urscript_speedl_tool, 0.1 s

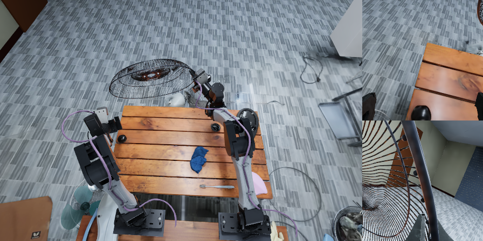R 46 749 735, -60 -23 77, 79 -31 53, 3. L -377 899 548, -11 57 82, 98 -9 19, 89. Camera 1112, -1 85 52, 100 1 0

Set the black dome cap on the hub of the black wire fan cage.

speedl(in_tool([0.000, 0.000, 0.000, 0.00, 0.02, -0.02]), a=5) # right
rq_move(255) # right
speedl(in_tool([-0.005, -0.022, 0.018, 0.30, -0.24, -0.11]), a=5) # left
rq_move(1) # left
